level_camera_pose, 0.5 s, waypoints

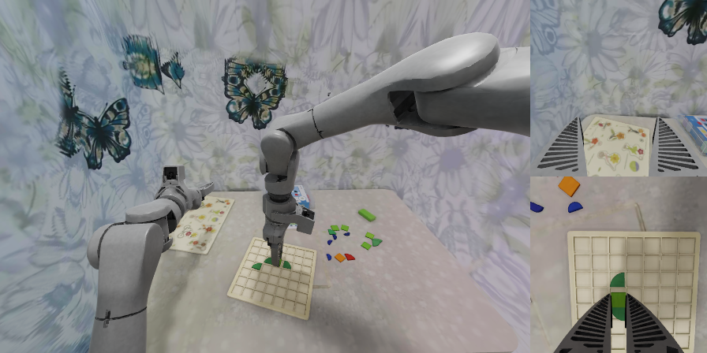R 35 557 442, 0 100 0, -29 0 -96, 22. L -242 389 601, -9 34 93, 99 0 10, 119. Base. Camera 581, 0 51 86, 100 1 0
R509639361500600500471500404022 L439597400491534593599500510119 B500500500

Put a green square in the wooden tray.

R509640361500600500471500404016
